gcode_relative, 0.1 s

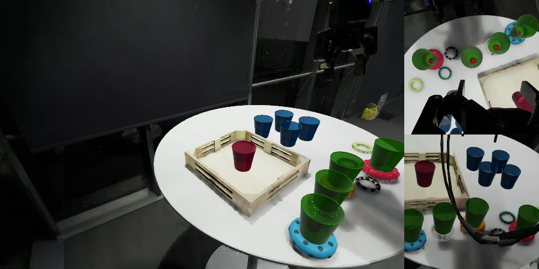R 532 35 319, -25 6 -97, 23 97 0, 87. Camera 286 563 448, 76 -42 -49, -51 -86 -4

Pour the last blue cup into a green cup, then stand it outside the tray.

G91 G1 X0.0 Y0.0 Z0.0 A0.0 B0.0 C0.0 S87.5
